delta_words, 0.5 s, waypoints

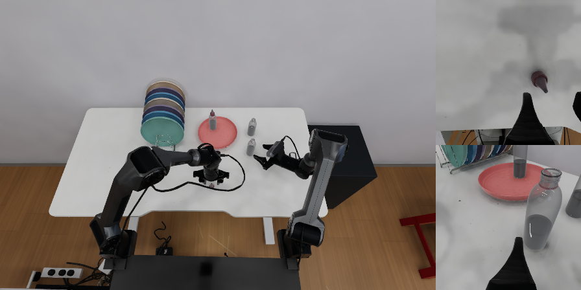R 193 950 549, -70 40 60, 65 0 76, 67. L -33 945 400, -1 100 0, 100 1 -4, 48. Camera 1011, -1 85 53, 100 1 0

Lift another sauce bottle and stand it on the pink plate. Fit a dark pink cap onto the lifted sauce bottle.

R left 2 down 4 near 2 tipnear 1 open 1 L tipaway 0 open 1
